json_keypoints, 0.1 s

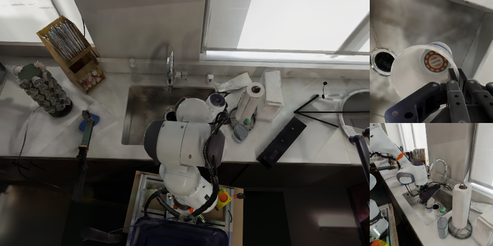R 364 -25 109, 8 11 -99, -90 -42 -12, 8. Camera -188 -7 1278, 43 6 -90, 18 -98 2
{"arm": {"points": [354.8, -38.3, 227.6, 376.8, -19.6, 110.3, 352.0, -31.2, 107.0]}}

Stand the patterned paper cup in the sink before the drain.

{"arm": {"points": [379.6, 5.5, 196.3, 403.9, 25.6, 79.6, 378.2, 13.9, 75.7]}}
